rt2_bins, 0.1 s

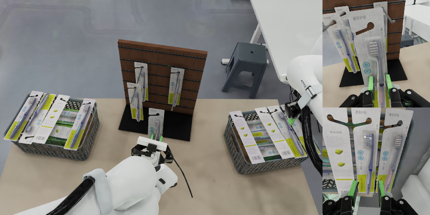R 630 -531 207, -17 -5 -98, 17 -99 2, 34. L 552 -13 210, 93 -19 -32, -20 -98 0, 21. Camera 146 5 956, 59 -4 -81, -2 -100 3

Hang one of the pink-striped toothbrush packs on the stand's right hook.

0 128 128 128 128 128 128 146 126 121 129 128 128 128 255
